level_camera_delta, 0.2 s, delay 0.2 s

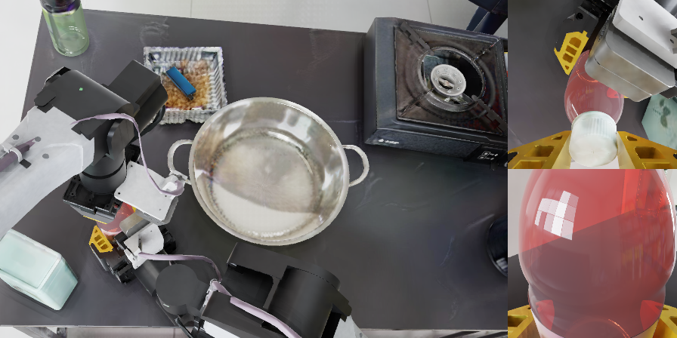R -102 826 274, -65 8 75, 76 0 66, 56. L -104 721 275, -3 100 0, -29 0 -96, 28. Camera 861, 13 90 41, 99 -14 0

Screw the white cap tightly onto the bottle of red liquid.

R501499501501501500489 L503503499499537499490
